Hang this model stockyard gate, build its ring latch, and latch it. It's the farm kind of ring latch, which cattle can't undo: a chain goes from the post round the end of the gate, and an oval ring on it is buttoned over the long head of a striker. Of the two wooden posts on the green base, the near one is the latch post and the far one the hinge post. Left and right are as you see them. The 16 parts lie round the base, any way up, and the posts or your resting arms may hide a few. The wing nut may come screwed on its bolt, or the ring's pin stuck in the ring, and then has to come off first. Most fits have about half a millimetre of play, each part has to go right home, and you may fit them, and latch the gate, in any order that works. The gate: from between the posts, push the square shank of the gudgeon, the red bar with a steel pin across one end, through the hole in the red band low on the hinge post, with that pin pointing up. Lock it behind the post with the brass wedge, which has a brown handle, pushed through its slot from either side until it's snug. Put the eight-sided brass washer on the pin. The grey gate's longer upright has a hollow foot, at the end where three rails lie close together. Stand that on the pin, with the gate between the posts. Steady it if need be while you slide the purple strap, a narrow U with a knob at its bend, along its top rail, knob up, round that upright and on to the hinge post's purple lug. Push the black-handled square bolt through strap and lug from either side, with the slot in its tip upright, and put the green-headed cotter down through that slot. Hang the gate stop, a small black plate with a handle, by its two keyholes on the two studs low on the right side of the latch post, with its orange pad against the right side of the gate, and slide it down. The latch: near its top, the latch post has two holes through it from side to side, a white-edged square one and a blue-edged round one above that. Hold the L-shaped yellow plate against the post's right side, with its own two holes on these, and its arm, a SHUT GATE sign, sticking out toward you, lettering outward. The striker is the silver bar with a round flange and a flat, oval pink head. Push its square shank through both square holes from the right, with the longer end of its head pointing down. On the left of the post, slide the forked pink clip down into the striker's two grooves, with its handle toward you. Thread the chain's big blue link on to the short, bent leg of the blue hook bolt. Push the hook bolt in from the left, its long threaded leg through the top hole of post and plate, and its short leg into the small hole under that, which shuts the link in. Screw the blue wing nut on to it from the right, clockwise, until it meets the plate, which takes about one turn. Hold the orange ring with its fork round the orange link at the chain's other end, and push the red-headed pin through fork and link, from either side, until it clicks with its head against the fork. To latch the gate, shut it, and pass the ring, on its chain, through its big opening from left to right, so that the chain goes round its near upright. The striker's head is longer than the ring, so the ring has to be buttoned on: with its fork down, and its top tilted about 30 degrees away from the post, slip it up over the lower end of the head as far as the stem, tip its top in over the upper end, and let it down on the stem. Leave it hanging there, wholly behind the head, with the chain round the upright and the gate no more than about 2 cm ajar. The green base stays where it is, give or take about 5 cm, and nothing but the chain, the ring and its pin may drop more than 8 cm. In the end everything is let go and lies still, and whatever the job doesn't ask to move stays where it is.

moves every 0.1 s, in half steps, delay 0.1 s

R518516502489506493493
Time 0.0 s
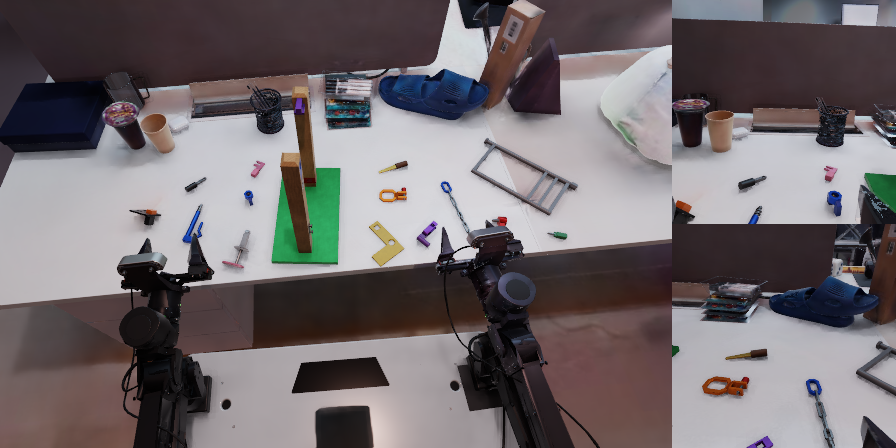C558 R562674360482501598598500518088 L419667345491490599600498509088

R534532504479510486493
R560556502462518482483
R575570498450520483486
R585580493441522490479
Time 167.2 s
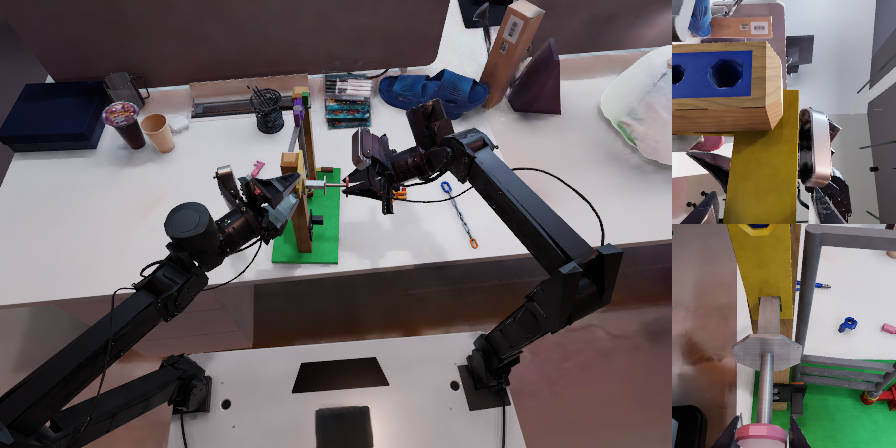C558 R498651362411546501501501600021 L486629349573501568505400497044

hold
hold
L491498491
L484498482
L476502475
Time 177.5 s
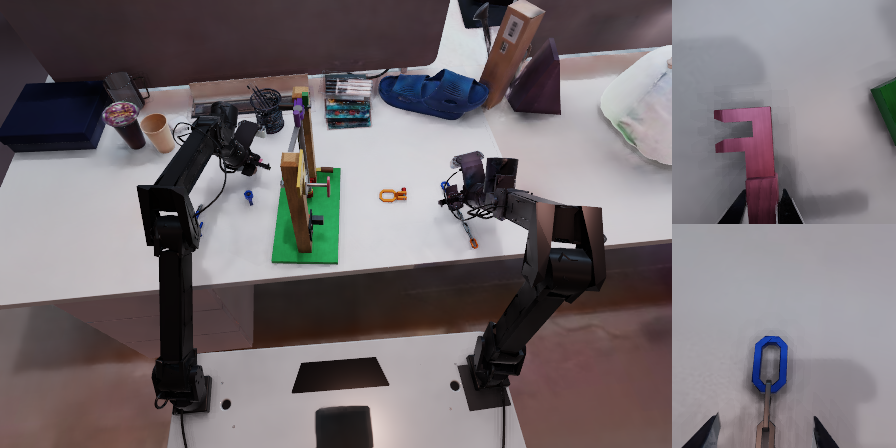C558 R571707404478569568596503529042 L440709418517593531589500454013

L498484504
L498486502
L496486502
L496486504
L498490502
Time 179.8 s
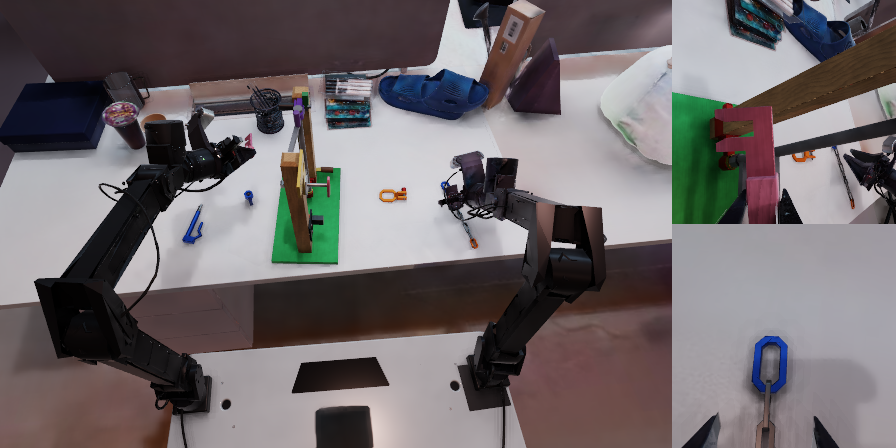C558 R571707404478569568596503529042 L457655387563544563565425487013

L552426387492516429490
L553434383489522432490
L554454391488526444490
L551466403487528452490
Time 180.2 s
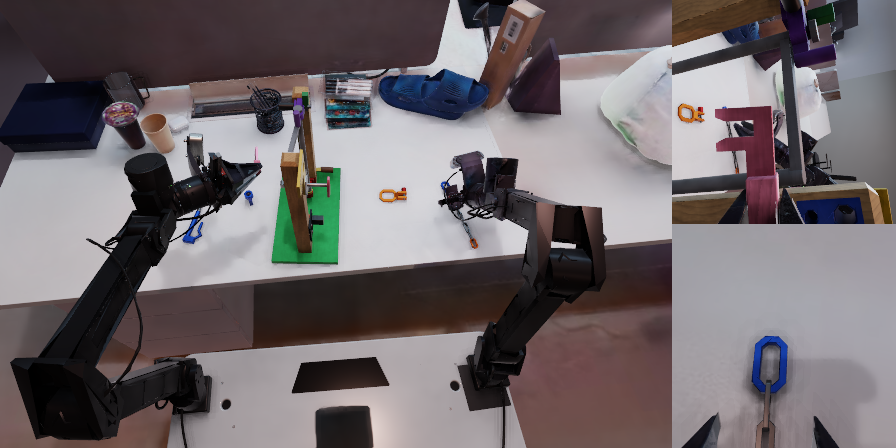C558 R571707404478569568596503529042 L466640364582515556527404487013

L547482437487524466490
L544490461491520475490
L532502487493510487490
L520508502497504494490
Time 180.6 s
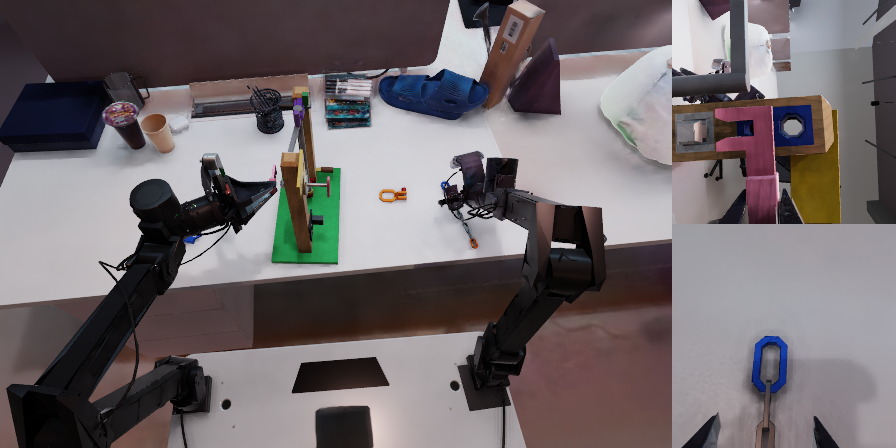C558 R571707404478569568596503529042 L474636352590501543505400492013

L509508509
L503508508
L502504504
L502504504
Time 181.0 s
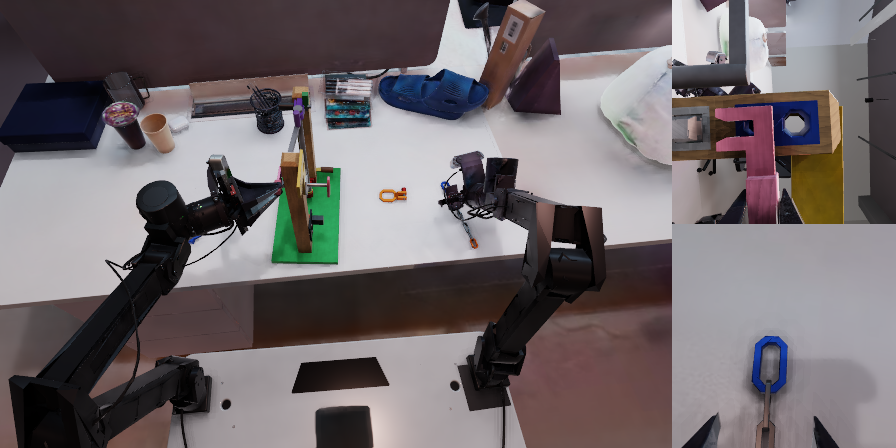C558 R571707404478569568596503529042 L476637352591500542503400493013

L502504504
L502504504
L502504502
hold
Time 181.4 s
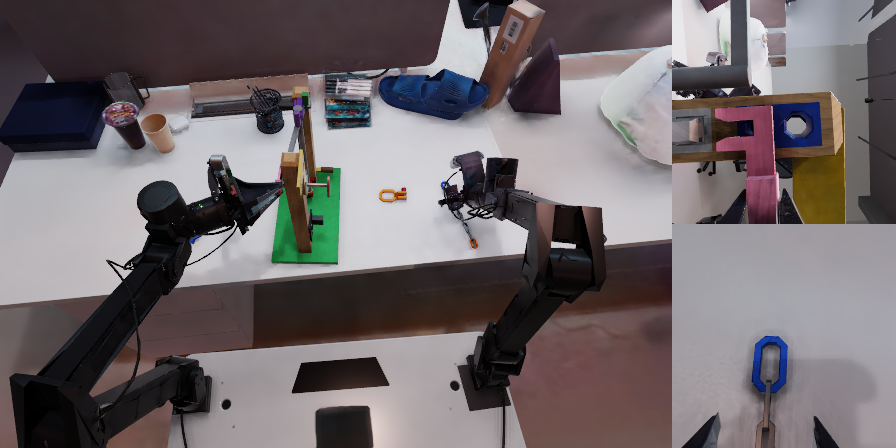C558 R571707404478569568596503529042 L476637352591500542503400493013

hold
hold
L502504500
L506506501498500500490
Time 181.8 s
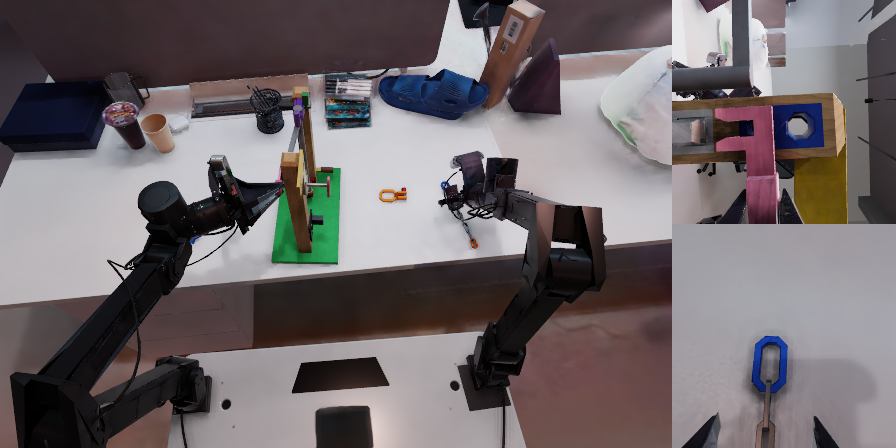C558 R571707404478569568596503529042 L476637353591500542503400493013

L506508501
L504508500498498502490
L502510500
L500512498
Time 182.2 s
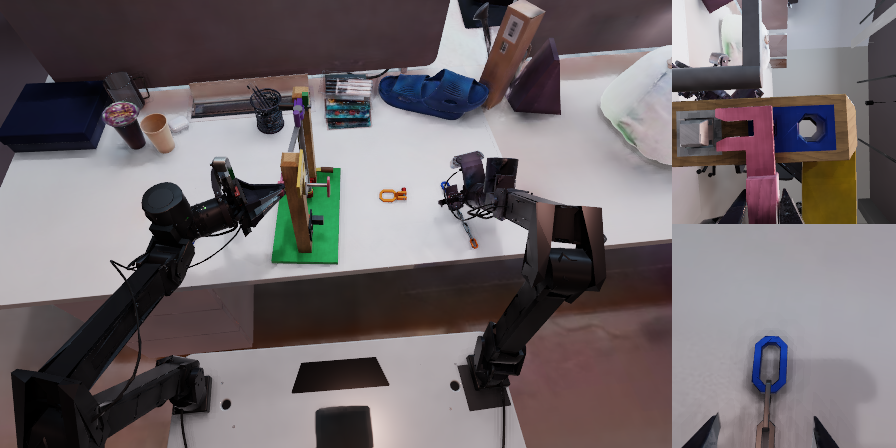C558 R571707404478569568596503529042 L477639353590501543503400494013

L500514498
L500510498
L500510498
L500510500
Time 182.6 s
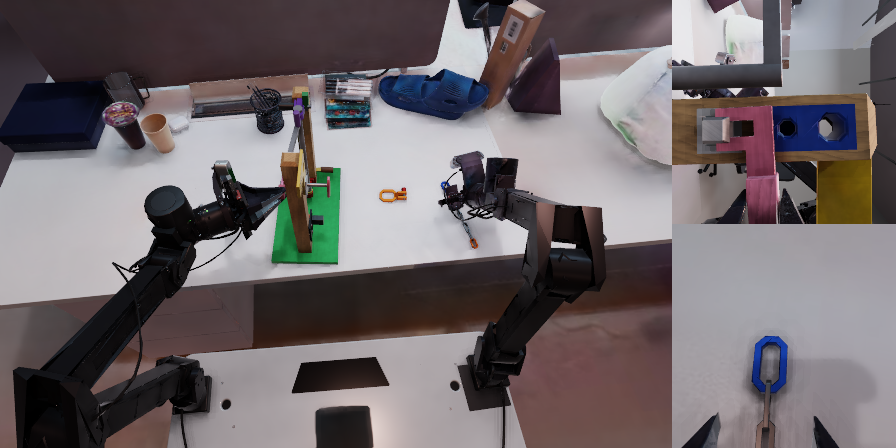C558 R571707404478569568596503529042 L477641353590501543504400495013

L500506500
hold
hold
hold
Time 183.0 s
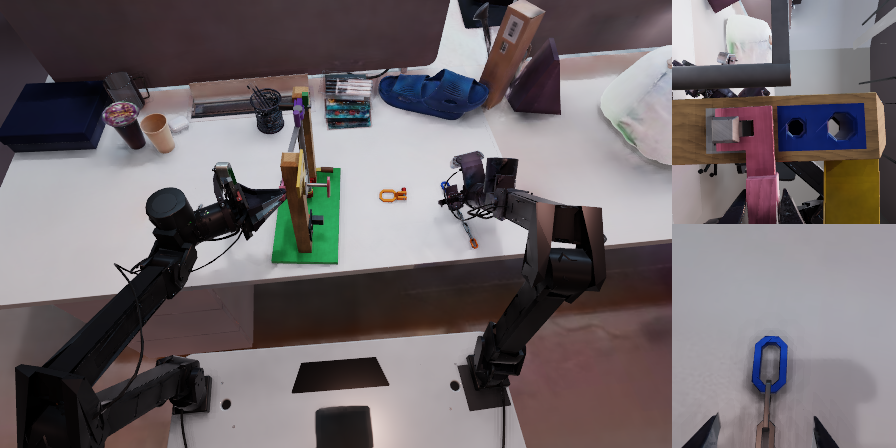C558 R571707404478569568596503529042 L477642353590501543504400495013

L500510500
L500518500
L500516500
L500506500
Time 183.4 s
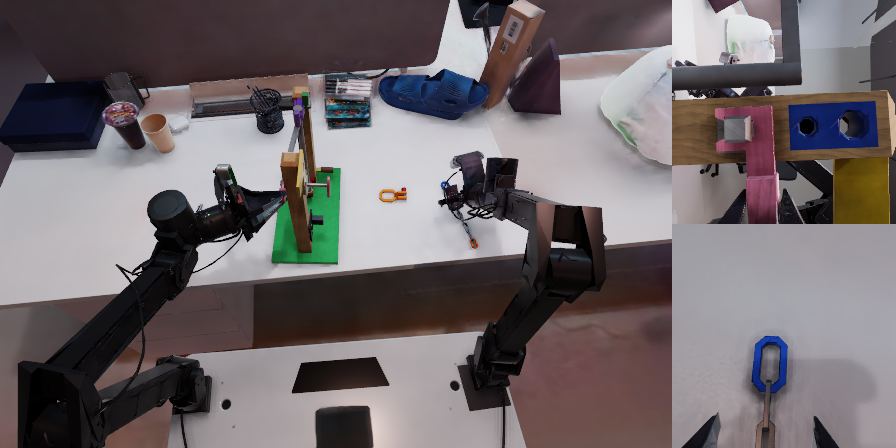C558 R571707404478569568596503529042 L477644353590501543504400494013

hold
hold
L500502500500500500514
L498504500498500500511
L498502500498500500508
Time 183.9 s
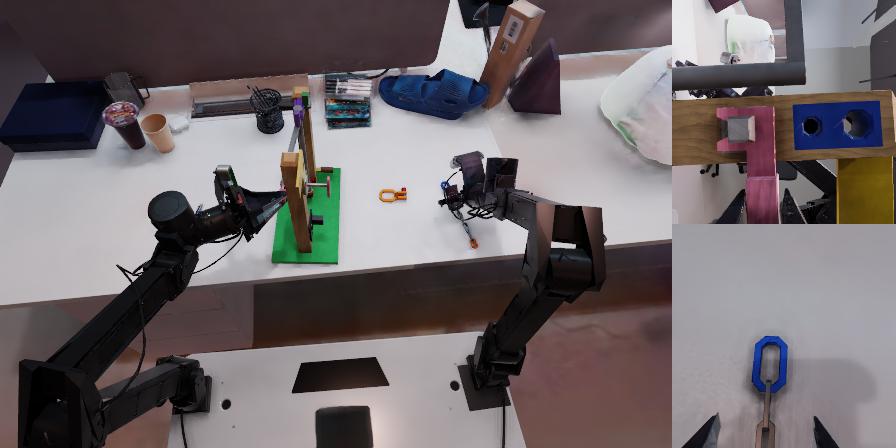C558 R571707404478569568596503529042 L477644353590501543504400494019

hold
L485500492
L473500485
L462500478
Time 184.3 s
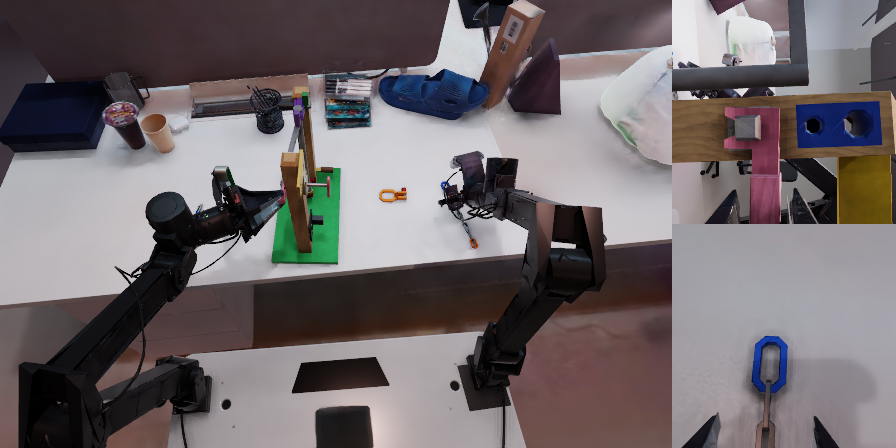C558 R571707404478569568596503529042 L475644352590501544504400494024

L458502475
L459516486505496507500
L462528496511490513500
L445554506521476530506
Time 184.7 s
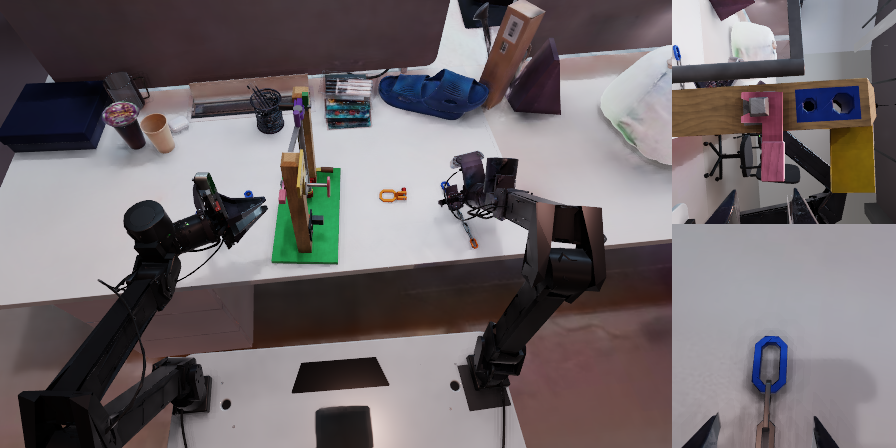C558 R571707404478569568596503529042 L467646350589502546506401492024

L424572512530466543506
L410590518530462558507
L405596520529462565500
L404598518524470573506
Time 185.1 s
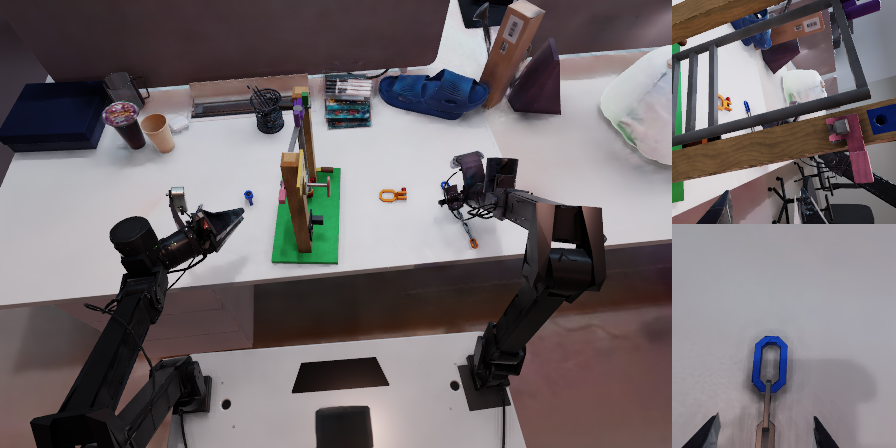C558 R571707404478569568596503529042 L453661353574516565536409481031

L402598516520474579505
L402596514511482582507
L400598513505486583505
L400594513497496584506
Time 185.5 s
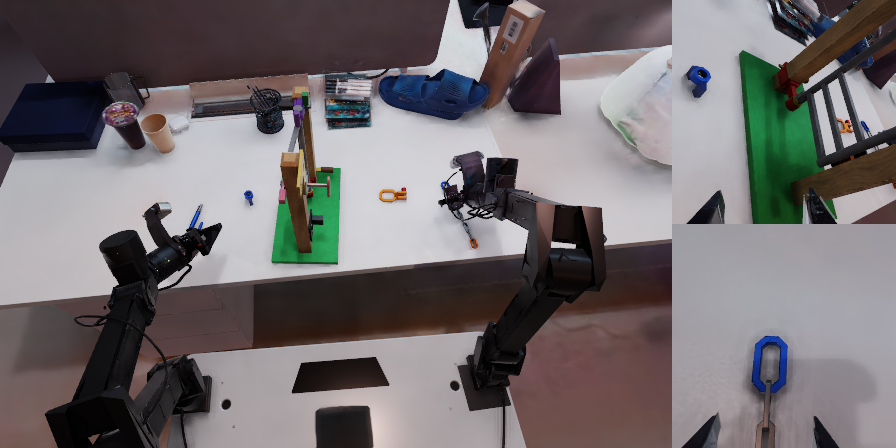C558 R571707404478569568596503529042 L434681356548539578577439483039

L400590515493502584500
L410580513488508575505
L418572511487510567500
L437554509487512551500
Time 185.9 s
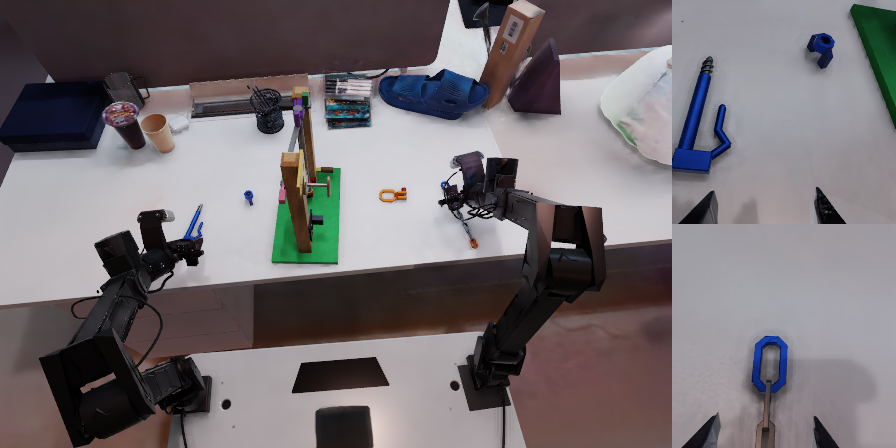C558 R571707404478569568596503529042 L415699359524562575597481485046

L451542507488510539500
L467528507493508527500
L477522504494506519500
L485508504499504510500
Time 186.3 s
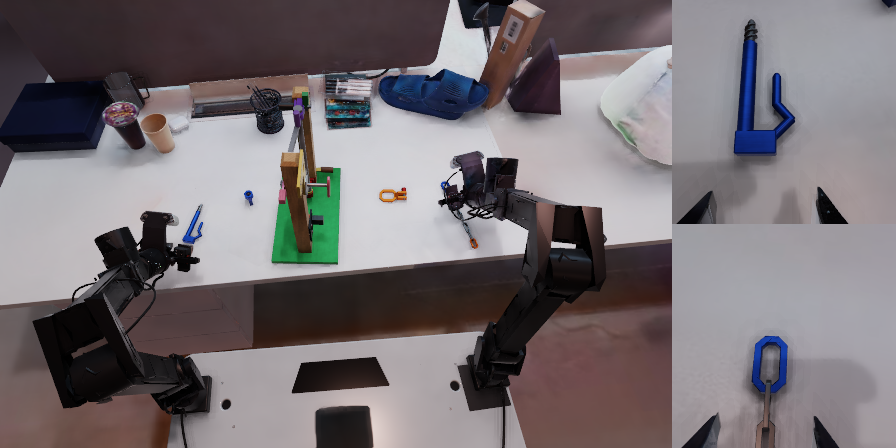C558 R571707404478569568596503529042 L405708359512573568598503479046

L494498503
L498496504
L500496504
L500496504
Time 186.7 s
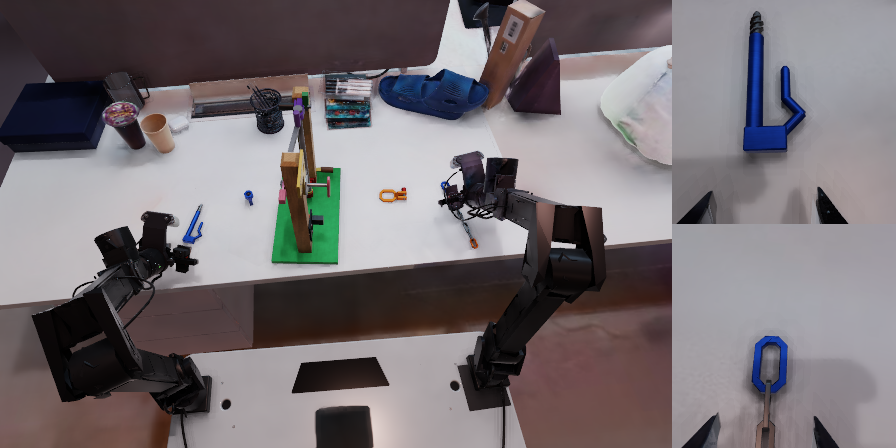C558 R571707404478569568596503529042 L404708359511573568598505479046

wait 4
L502516516
L503530532500502500500
L500532534
L497524532
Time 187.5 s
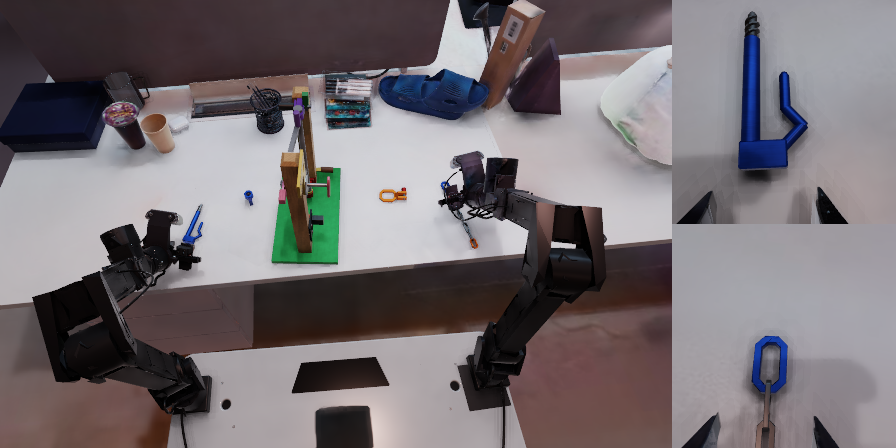C558 R571707404478569568596503529042 L405712363513573567597504477046

L497518524
L500514520
L499508512500498500495
L497504506500498500495
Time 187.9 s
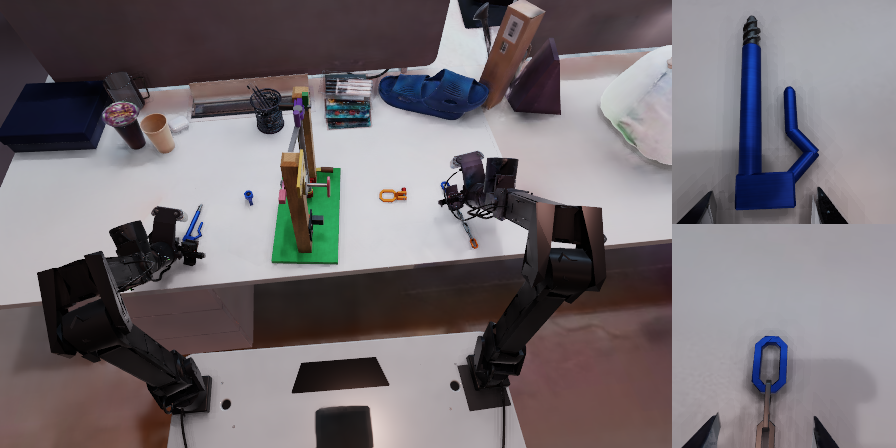C558 R571707404478569568596503529042 L405716367512572568597505477046

L498502502500498500460
L498502500500500500460
L498502498498498500473
L500502498498500500473
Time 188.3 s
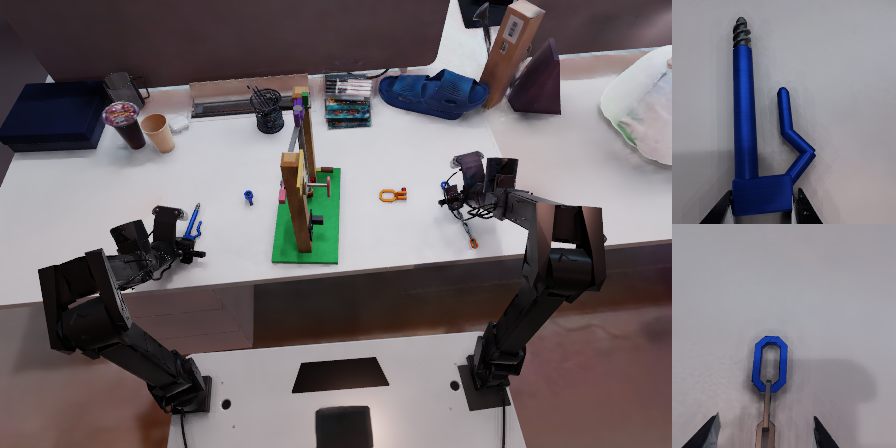C558 R571707404478569568596503529042 L405716368512572568597505477028

L500502498498500500473
L499488494
L497476488
L498468486
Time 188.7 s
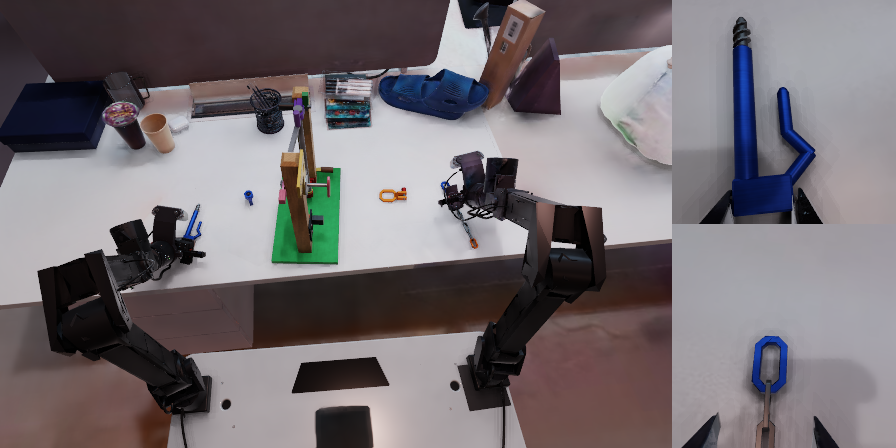C558 R571707404478569568596503529042 L405715367513573567597504477028

L497466488
L501474490
L503478492
L504488496
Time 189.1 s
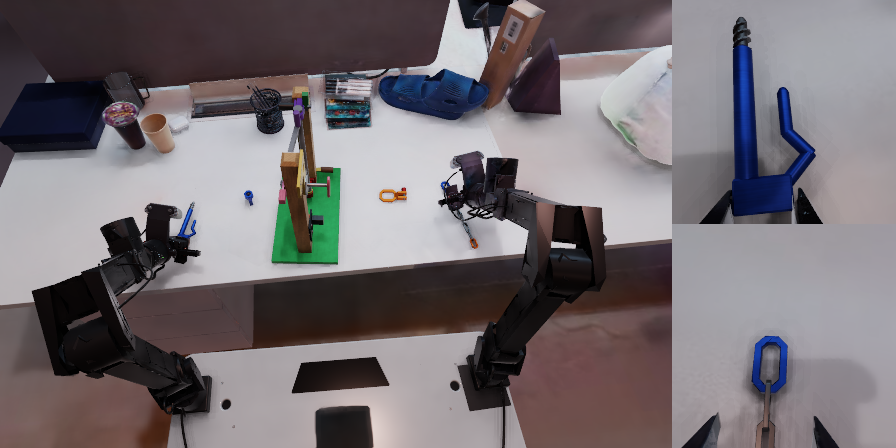C558 R571707404478569568596503529042 L404710365511573567597505478028

L504492500
L504494500
L504494502
L504494502
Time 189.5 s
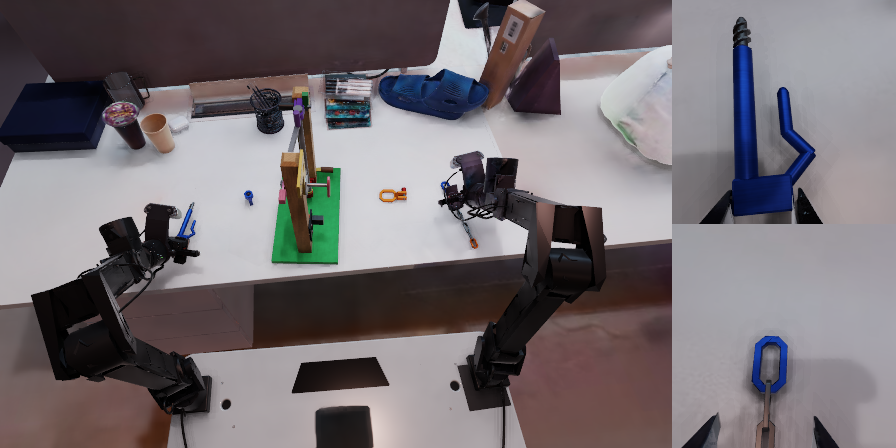C558 R571707404478569568596503529042 L404709365512573567597505478028

L502496502
hold
hold
hold
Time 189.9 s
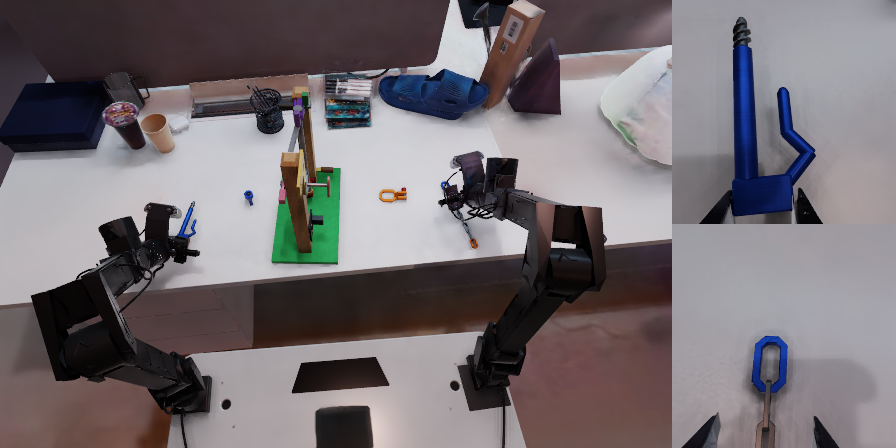C558 R571707404478569568596503529042 L404709365513573567597504477028

hold
R494516515496504500500
R491530529490508501500
R488534533490508501500
R491530527492508501500
R496526522496504502500
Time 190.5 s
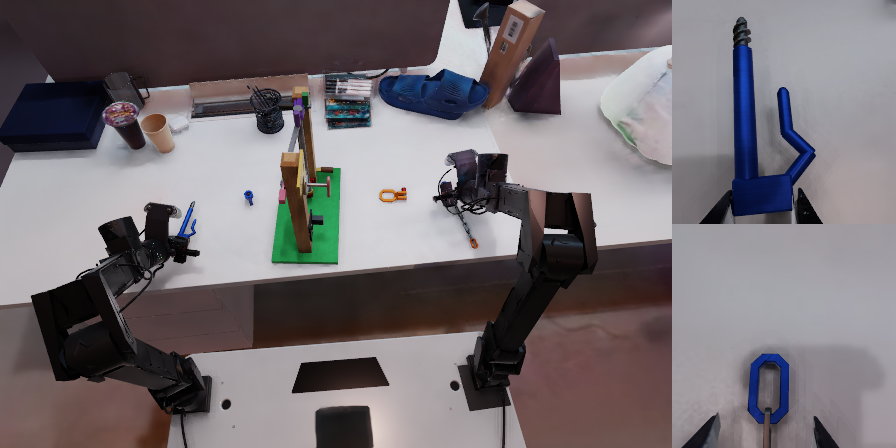C558 R569712409480573566597504525042 L404709365513573567597504477028

R496520518
R497510514500502500494
R497504510502502500494
R499500508502500500460
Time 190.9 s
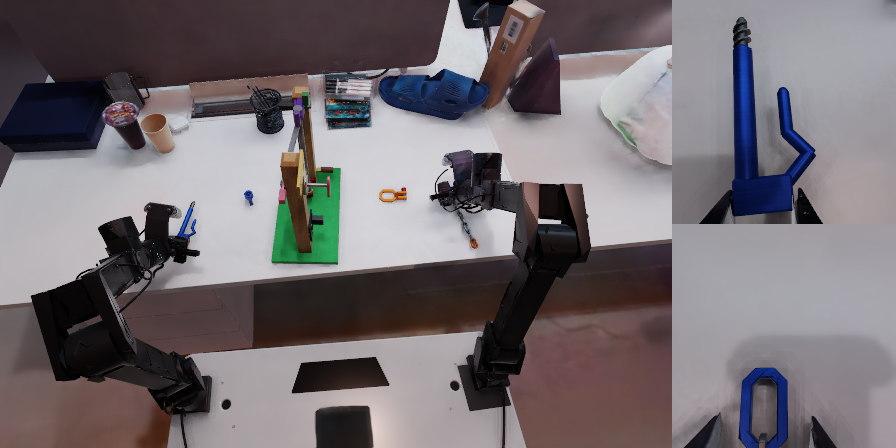C558 R568715411480574565597505524039 L404709365513573567597504477028

R500502504500500500463
R500502502500500500478
R500502502500500500479
R500502502500500500479
R502488498
R503474492
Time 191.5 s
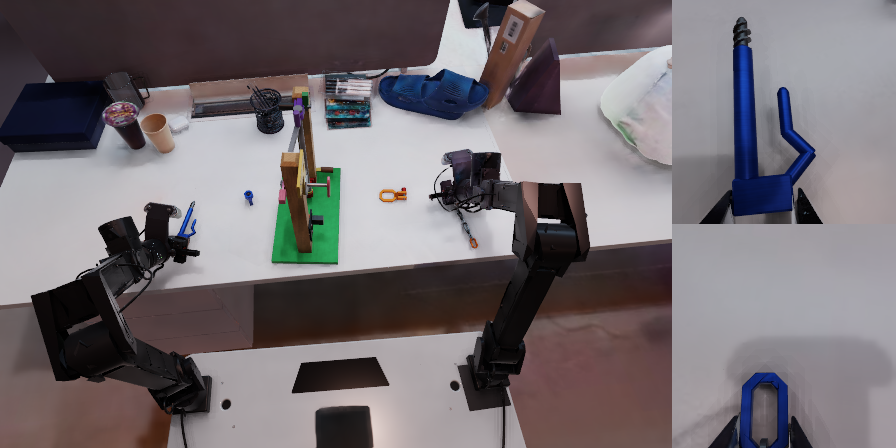C558 R568715412480573565597505524022 L404709365513573567597504477028

R503466488
R503460490
R501470490
R501476492
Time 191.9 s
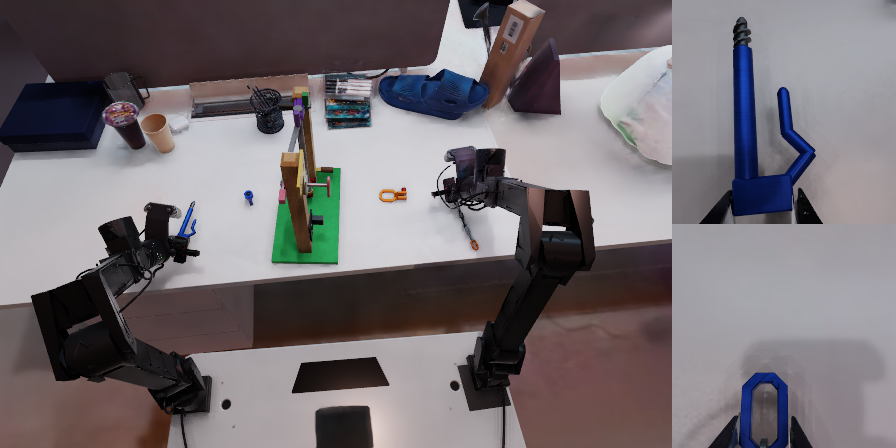C558 R569710410481574565597505523022 L404709365513573567597504477028

R500486496
R500490498
R498492500
R498492500
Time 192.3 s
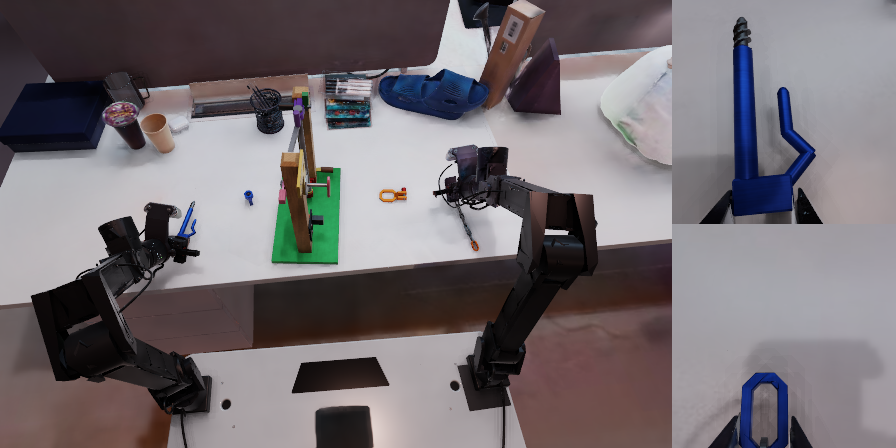C558 R569709409481574564597505523022 L404709365513573567597504477028

R498492500
R498492500
R498494500
hold
hold
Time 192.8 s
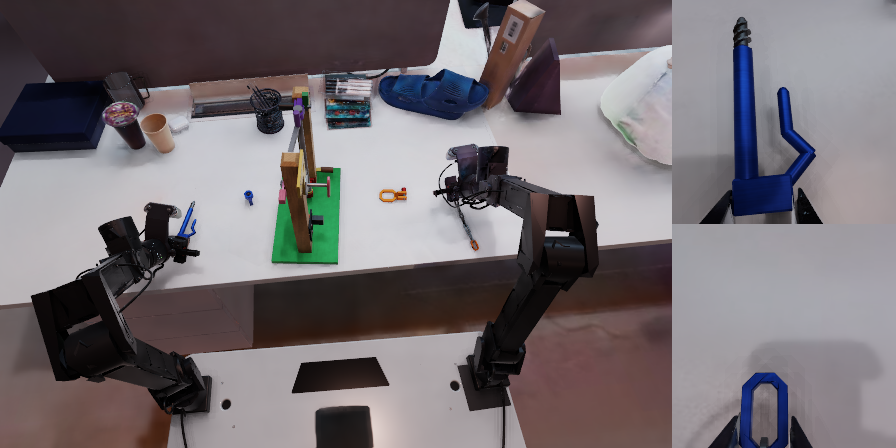C558 R569708409480574565597505524022 L404709365513573567597504477028

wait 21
R500484498 L509484489506504503490
R502470496 L520468478512508505490
R503448490 L545440477525520515490
R506438483 L564420481536530522490
R509424469 L582404485547538527490
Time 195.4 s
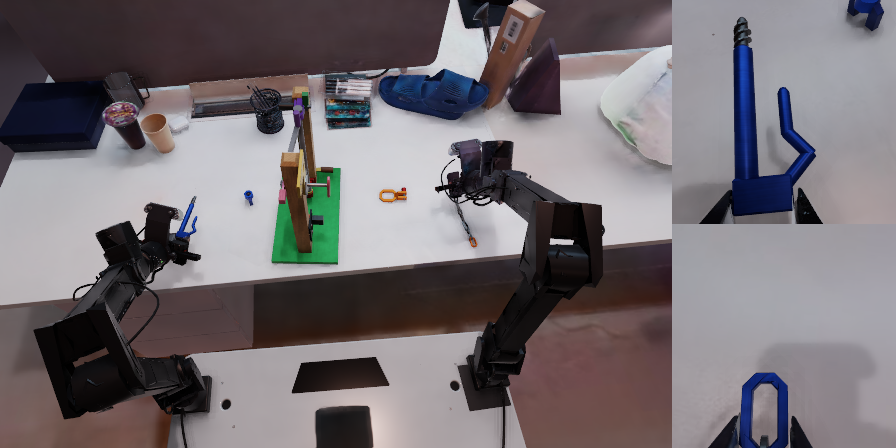C558 R569701407480573565597505524022 L409699362513565575594515471028

R512416459 L586398485553542530490
R514406445 L589400479557542530490
R515404437 L589402473559540532490
R516412429 L588408463561538531490
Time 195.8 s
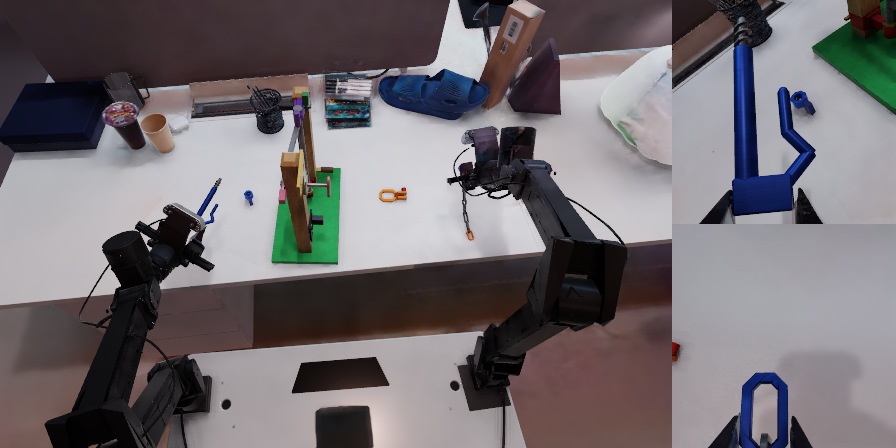C558 R572683400480573566597505523022 L425680360526538589579545458028

R516420427 L585410457563538531490
R512436429 L582416448563536529490
R507446432 L579418442565534527490
R496462445486490502490 L569430441562528523490
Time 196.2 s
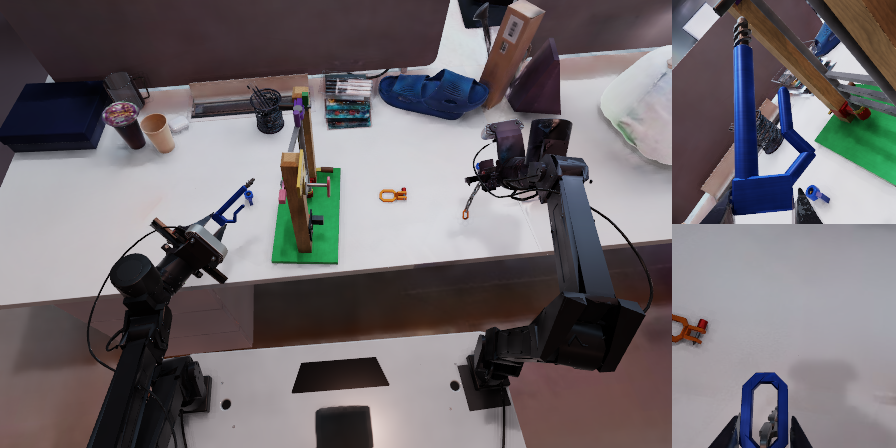C558 R575667387481572566597505523022 L441662352545506589557575466028

R486470458475482505490 L558440444556524520490
R466488480476472514490 L543456456545516515490
R450502493482468520490 L532468467537512510490
R428506512509470527490 L520484486526506505490
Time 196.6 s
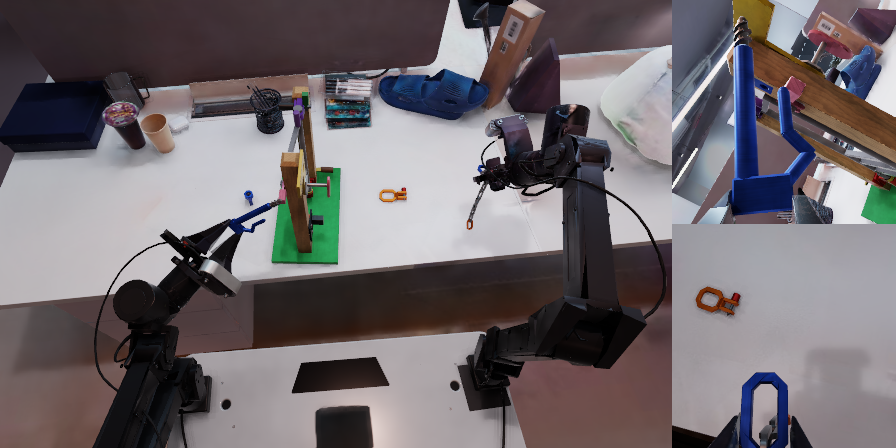C558 R571661380470578555593512534022 L453650343561483577542590487028

R413502525533474532490 L514490498518504502490
R397494537549476533490 L506496505508500501490
R390486547555478534490 L497498506
R384480532552478538490 L495502506
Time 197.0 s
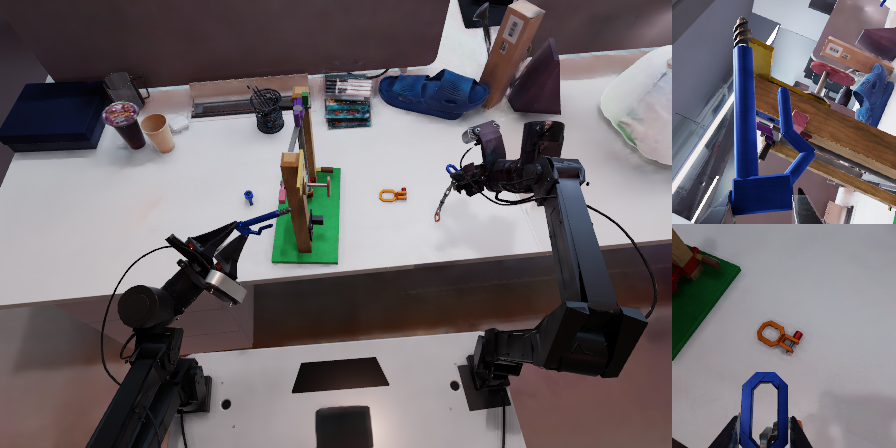C558 R554663383447560560583520552022 L456648342565476572540592495028

R379472517550476540490 L495502506
R378462489548472541490 L495502506
R379458469546470543490 L495502506
R383452447542468543490 L495502508
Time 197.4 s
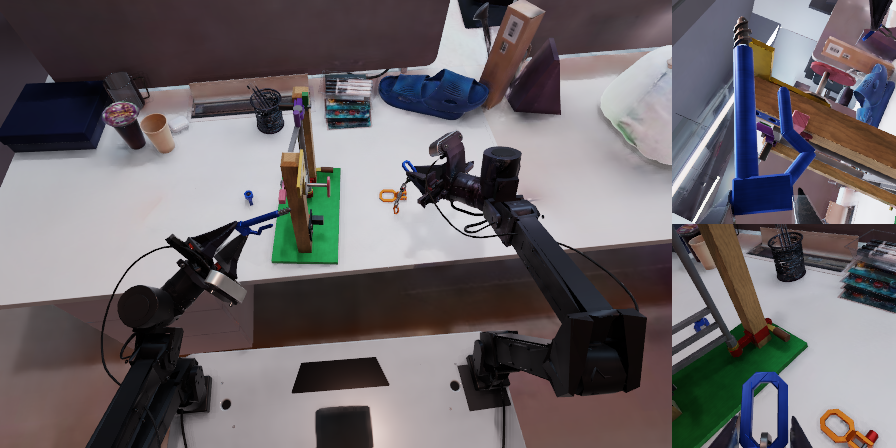C558 R530660382426527562567521571022 L456648342565476572540592495028

R389448432538466542490 L497502506
R394444418532464542490
R399446411526464539490
R403450409518466536490
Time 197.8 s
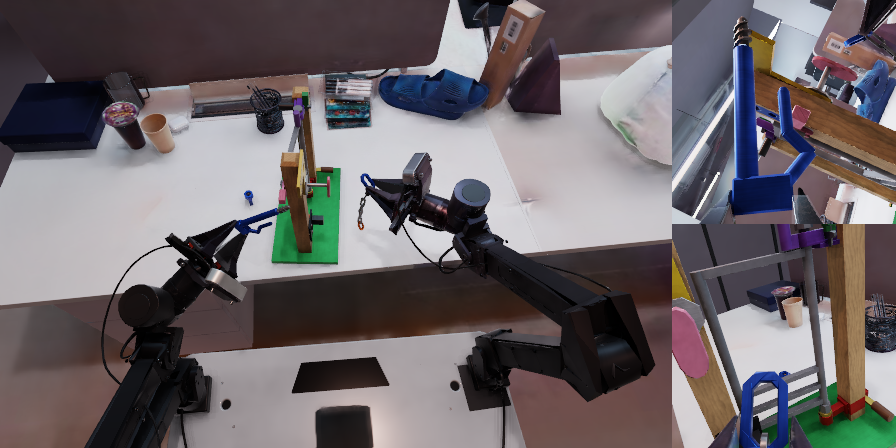C558 R507653366410495543542519589022 L455648342564476573540591495028

R405454411514466536490
R410460420509468529490
R413464428503470525490
R421470445500480516490
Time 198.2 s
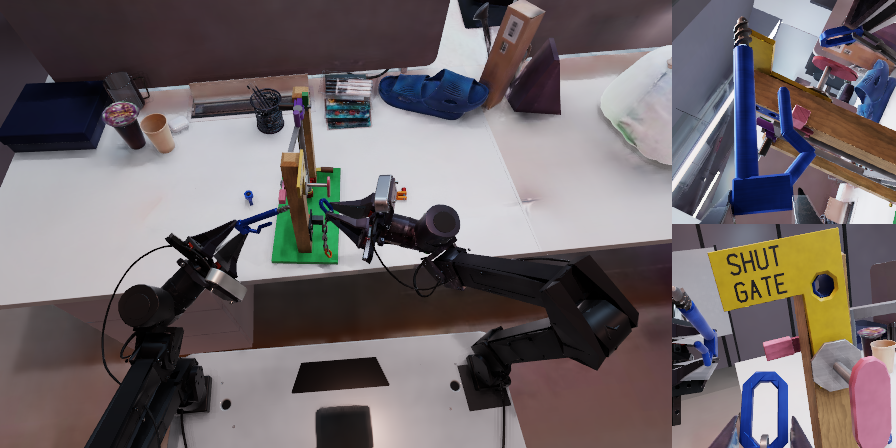C558 R486645345405474515511517598022 L455648342564476573540591495028

R428476456499486508490
R442484474500494504490
R451494485500498500490
R466500496
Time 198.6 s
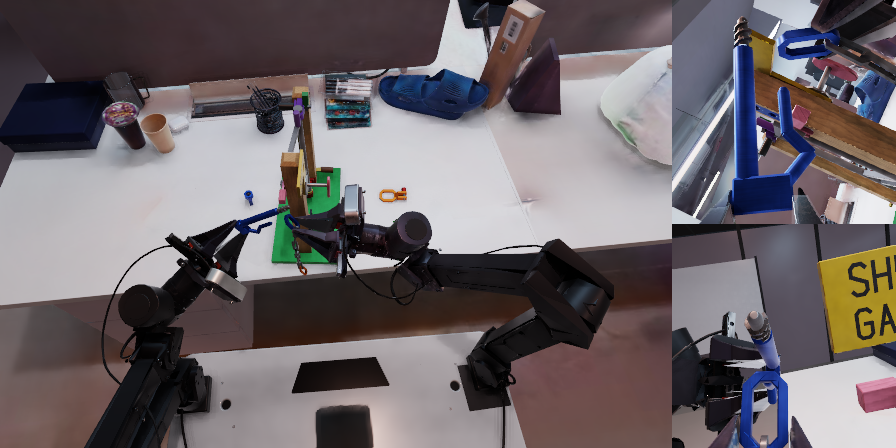C558 R476642337404471506501517598022 L455648342564476573540591495028

R476500501
R485500504
R491498505
R495496508
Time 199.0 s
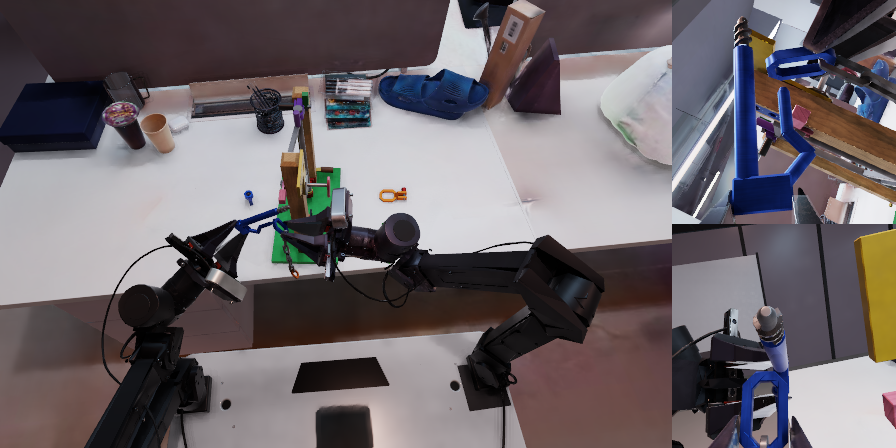C558 R472642335404472506501517599022 L455648342564476573540591495028

R497498508
R499500508
R499500508
R499500508
